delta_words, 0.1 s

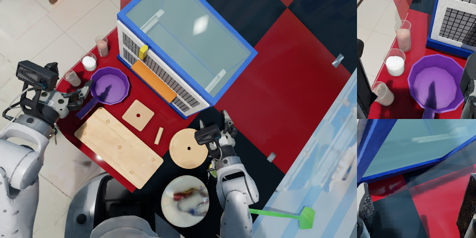R 274 685 86, -13 37 92, 79 -52 32, 78. L -133 602 171, 38 33 86, 92 -5 -38, 79. Camera 846, 22 97 11, 97 -22 0

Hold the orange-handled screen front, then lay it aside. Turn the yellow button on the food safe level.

R left 50 down 9 near 28 tipaway 8 ccw 5 tipright 11 close 35 L right 59 up 23 away 8 tipaway 8 cw 8 tipright 3 close 38
